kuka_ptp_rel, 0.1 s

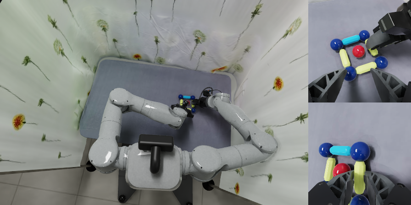R joints -26 -16 -3 -98 119 39 -9, 393 -249 22, 23 45 -86, 3 -89 -46, 19. L joints 16 -87 15 -101 -124 1 72, 342 -180 68, 49 -29 -82, -42 -90 7, 43. Camera -5 8 1216, 31 1 -95, 7 -100 1

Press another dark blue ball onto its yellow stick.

R: GRIP(5.5)
L: PTP_REL {A1 -0.48, A2 -1.36, A3 1.62, A4 0.00, A5 1.99, A6 0.52, A7 -0.03}
L: GRIP(41.7)
